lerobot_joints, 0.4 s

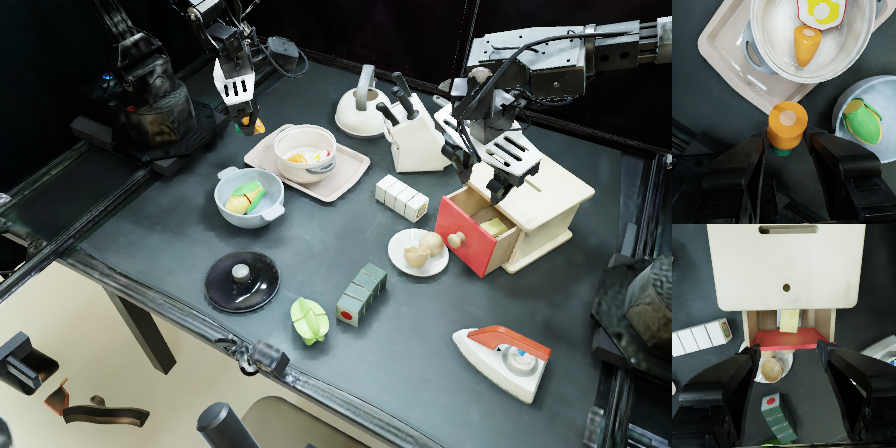R joints 6 -2 21 -12 80 128, 9 -164 150, 24 -15 -96, -47 -88 2, 50. L joints -3 -25 53 10 57 -51, 19 263 102, 14 -10 -98, -73 -68 -3, 32. Camera -530 -223 631, 58 32 -75, 48 -88 0
{"right_j1.pos": 5.9, "right_j2.pos": -2.3, "right_j3.pos": 21.1, "right_j4.pos": -12.3, "right_j5.pos": 80.4, "right_j6.pos": 127.6, "right_grip.pos": 80, "left_j1.pos": -3.0, "left_j2.pos": -25.5, "left_j3.pos": 52.6, "left_j4.pos": 10.2, "left_j5.pos": 57.4, "left_j6.pos": -51.3, "left_grip.pos": 51}

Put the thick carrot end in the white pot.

{"right_j1.pos": 13.0, "right_j2.pos": 3.8, "right_j3.pos": 16.0, "right_j4.pos": -16.0, "right_j5.pos": 85.5, "right_j6.pos": 134.5, "right_grip.pos": 82, "left_j1.pos": 0.9, "left_j2.pos": -20.5, "left_j3.pos": 42.4, "left_j4.pos": 12.3, "left_j5.pos": 62.0, "left_j6.pos": -59.9, "left_grip.pos": 27}
